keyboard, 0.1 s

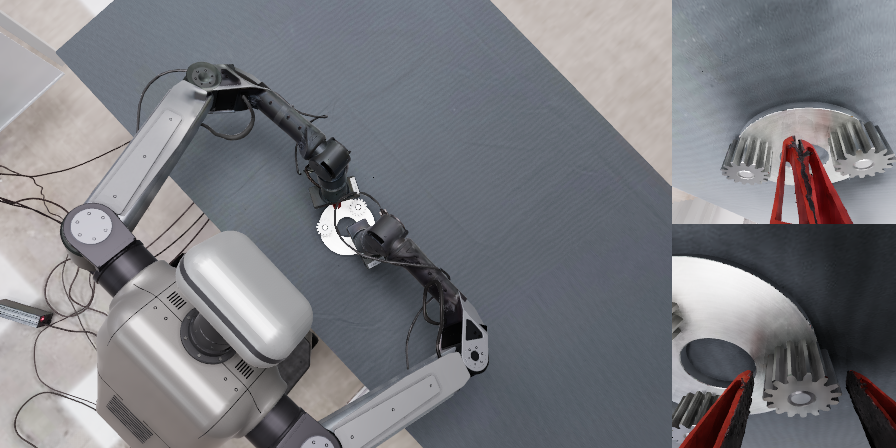R 58 1274 -4, -18 98 -10, 47 -1 -88, 57. L 8 1262 96, 7 95 -30, 96 2 28, 0. Camera 1303, 1 100 4, 100 -1 0

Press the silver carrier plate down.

L> f2 s1
